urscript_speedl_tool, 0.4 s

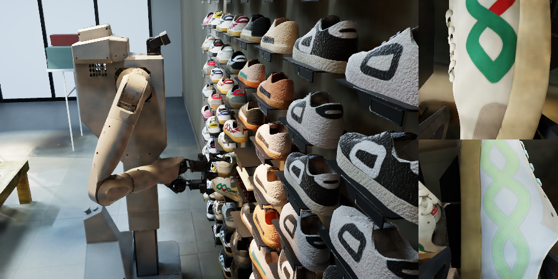R 59 777 1717, 96 15 25, 17 -98 -8, 83. L 48 921 1829, 100 -6 6, 7 98 -17, 72. Camera 949, 0 34 94, 100 0 0

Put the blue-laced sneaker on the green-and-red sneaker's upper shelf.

speedl(in_tool([0.002, -0.003, -0.018, -0.01, 0.10, 0.00]), a=5) # right
rq_move(16) # right
speedl(in_tool([0.022, 0.004, -0.028, -0.08, 0.13, 0.02]), a=5) # left
rq_move(48) # left
